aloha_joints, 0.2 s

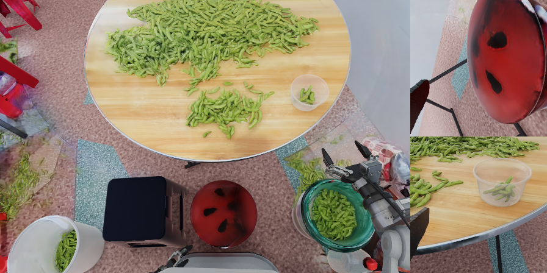R joints -101 63 74 132 41 -31 -26, 417 -344 155, 93 24 -28, 24 -97 -1, 100. L joints 115 -55 -17 -94 85 -24 -22, 105 128 -254, 53 -66 -53, -52 23 -82, 100. Camera 143 -4 880, 38 7 -92, 2 -100 -6
[2.006, -0.965, -0.304, -1.645, 1.491, -0.419, -0.386, 1.00, -1.764, 1.094, 1.284, 2.305, 0.711, -0.534, -0.450, 1.00]

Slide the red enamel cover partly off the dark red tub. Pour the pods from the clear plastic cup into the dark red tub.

[1.988, -0.986, -0.290, -1.612, 1.511, -0.400, -0.416, 0.94, -1.742, 1.067, 1.261, 2.298, 0.703, -0.550, -0.433, 0.95]
